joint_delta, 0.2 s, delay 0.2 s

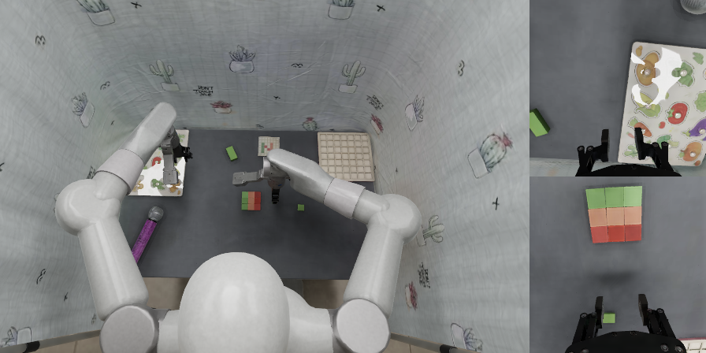R joints 77 24 -96 -83 12 58 64, 429 -75 96, 0 0 -100, 100 -1 0, 42. L joints -93 25 122 -46 13 -61 -48, 544 266 144, 0 0 -100, -13 99 0, 31. Camera 64 -27 1223, 36 -1 -93, 0 -100 1

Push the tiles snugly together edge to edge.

done
